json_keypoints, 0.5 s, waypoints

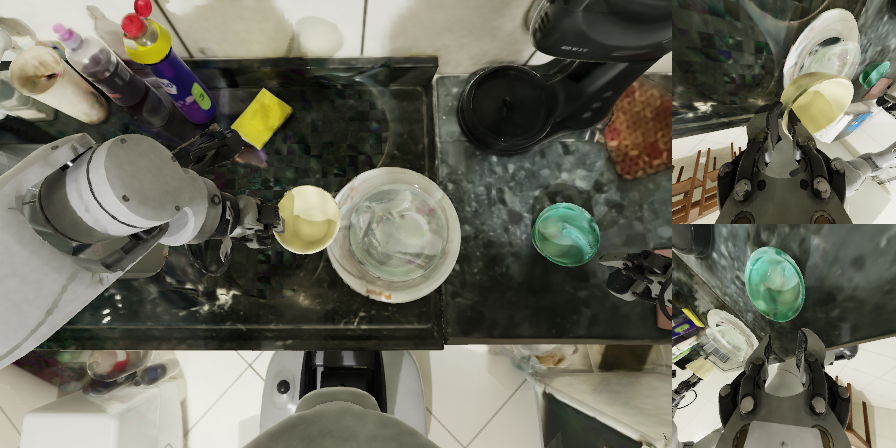R 321 -433 280, 30 30 -90, -64 -64 -43, 35. L 377 104 346, 4 -39 -92, 19 -90 39, 6. Camera 294 0 857, 17 3 -99, 1 -100 -3
{"right": {"points": [285.2, -469.9, 388.4, 338.8, -416.0, 291.7, 303.9, -451.0, 268.2]}, "left": {"points": [372.4, 151.0, 456.2, 379.3, 91.9, 351.2, 374.2, 115.6, 340.8]}}

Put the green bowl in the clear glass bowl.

{"right": {"points": [293.8, -485.6, 349.8, 345.6, -434.2, 251.4, 314.2, -465.9, 230.7]}, "left": {"points": [370.2, 149.3, 456.5, 379.1, 100.6, 346.8, 375.7, 119.2, 340.1]}}
